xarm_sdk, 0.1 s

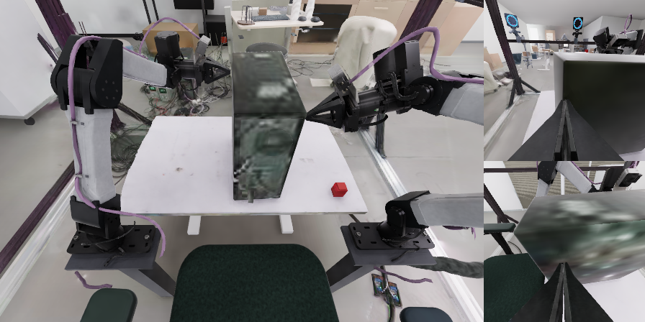R 190 -132 281, 8 94 -34, 100 -9 -1, 0. L 439 76 273, -10 -100 -1, -99 10 4, 0. Camera -209 43 565, 67 -2 -74, -2 -100 2
right.set_servo_cartesian([190.0, -131.6, 280.6, -177.8, -70.1, 82.7])
right.set_gripper_position(0)
left.set_servo_cartesian([439.2, 75.9, 273.2, 106.0, -87.8, -21.5])
left.set_gripper_position(0)

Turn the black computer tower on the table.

right.set_servo_cartesian([190.1, -131.6, 280.5, -177.7, -70.1, 82.7])
left.set_servo_cartesian([413.6, 72.6, 276.9, 109.0, -88.0, -27.7])
